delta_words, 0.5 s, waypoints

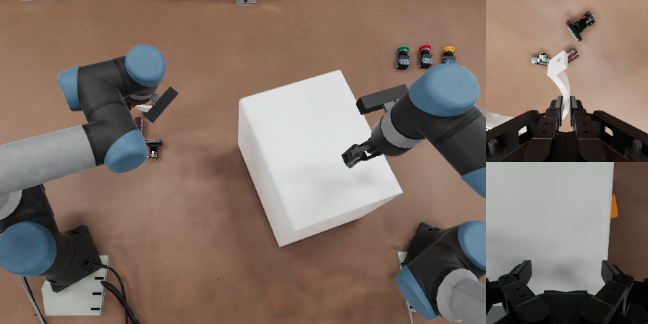R 270 685 273, -3 100 5, 95 1 31, 85. L -298 790 479, -39 88 26, -56 0 -83, 9. Camera 1029, 0 93 36, 100 0 0

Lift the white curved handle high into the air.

R right 0 L right 113 up 130 near 70 tipaway 2 cw 37 tipleft 1 close 9
